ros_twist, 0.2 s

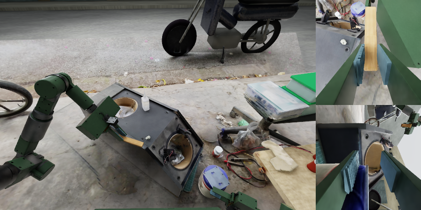R 332 -277 172, 47 88 0, 1 -1 100, 34. L 459 143 461, -19 -55 -82, -94 33 0, 19. Base. Camera 140 -3 933, 73 -1 -69, -1 -100 0

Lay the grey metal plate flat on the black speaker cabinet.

right_twist: {linear: {x: 0.002, y: 0.003, z: -0.008}, angular: {x: -0.03, y: 0.01, z: -0.01}}
right_gripper: {position: 0.000}
left_twist: {linear: {x: 0.000, y: 0.000, z: 0.000}, angular: {x: 0.00, y: 0.00, z: 0.00}}
left_gripper: {position: 0.007}
cmd_vel: {linear: {x: 0.000, y: 0.000}, angular: {z: 0.00}}
